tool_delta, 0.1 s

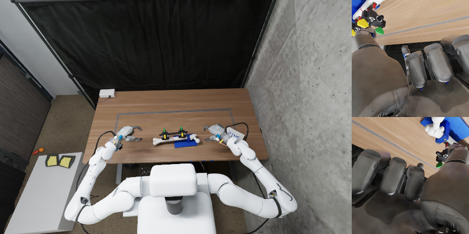R 203 1165 599, -27 95 16, 7 18 -98, 57, tips -69 -129 234, -66 -198 235, -30 -144 134, -9 -147 131, 10 -154 123. L -270 1174 607, 56 82 13, -11 -9 99, 58, tips -68 134 225, -67 204 227, -30 153 127, -9 155 123, 10 161 115. Camera 1392, -1 84 54, 100 1 0

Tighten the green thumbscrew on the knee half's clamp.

done
